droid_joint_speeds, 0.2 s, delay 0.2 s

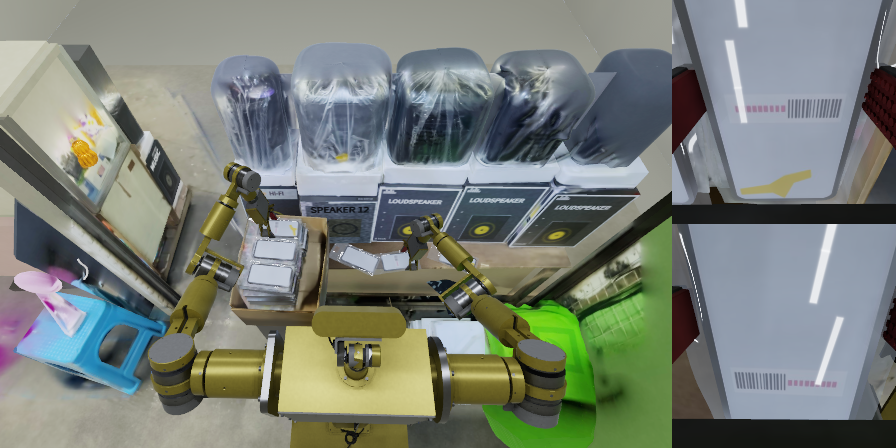R joints -47 96 -128 38 30 -72 -72, 578 -245 4, 2 18 -98, -99 -14 -5, 82. L joints -146 -85 123 -66 -42 107 -123, 586 309 261, 1 -20 -98, 100 0 1, 74. Camera -128 23 1432, 53 3 -85, 2 -100 -2

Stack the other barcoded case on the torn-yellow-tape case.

[0.00, 0.00, 0.00, 0.00, 0.00, 0.00, 0.00, 0.20, 0.00, 0.00, 0.00, 0.00, 0.00, 0.00, 0.00, 0.00]
